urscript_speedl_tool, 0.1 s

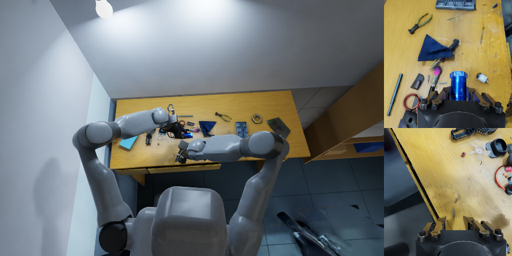R -63 1246 382, -32 94 14, 41 0 91, 36. L -26 1199 506, 50 87 6, 11 0 -99, 32. Camera 1289, 0 91 42, 100 0 0

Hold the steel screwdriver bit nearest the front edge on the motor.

speedl(in_tool([0.018, 0.001, 0.052, 0.04, -0.02, 0.01]), a=5) # right
rq_move(195) # right
speedl(in_tool([0.000, 0.000, 0.000, 0.00, 0.00, 0.00]), a=5) # left
rq_move(255) # left
